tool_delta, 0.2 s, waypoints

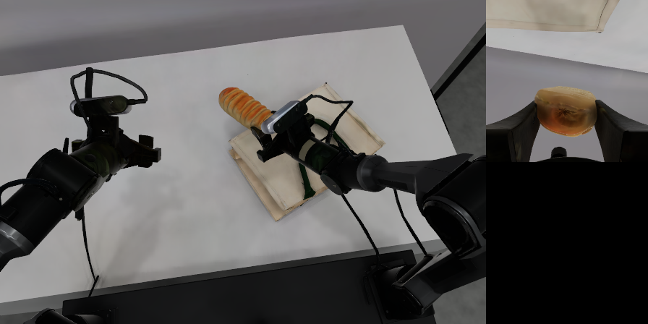R 50 688 391, -57 46 69, -77 0 -64, 52. L -204 593 301, 7 77 63, -99 0 12, 59. Camera 880, 0 92 40, 100 0 0

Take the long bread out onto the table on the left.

R496538522490501495489 L518538487498502498501
